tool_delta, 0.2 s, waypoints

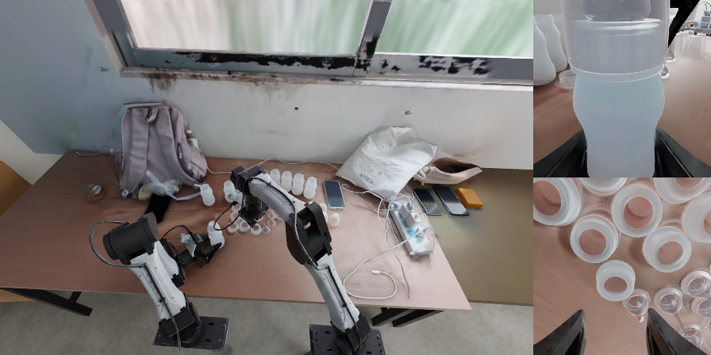R -47 728 444, 1 100 0, 62 0 79, 47. L -199 763 379, 76 10 64, 64 -1 -77, 49. Camera 799, 0 74 68, 100 0 0

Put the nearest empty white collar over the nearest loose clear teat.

R501499508500499500499 L500500500500500500458
